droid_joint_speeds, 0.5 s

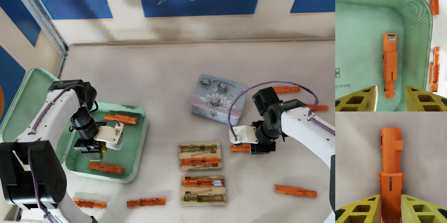R joints 18 105 67 -49 -10 -75, 309 -178 23, -2 19 -98, 100 6 -1, 18. L joints 4 105 80 -87 8 100, 248 301 95, -37 -16 -91, -93 9 36, 26. Camera 11 7 856, 45 11 -89, 5 -99 -10

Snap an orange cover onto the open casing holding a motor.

[0.20, -0.16, 0.05, -0.17, 0.02, 0.21, 0.94, 0.00, 0.00, 0.00, 0.00, 0.00, 0.00, 0.72]
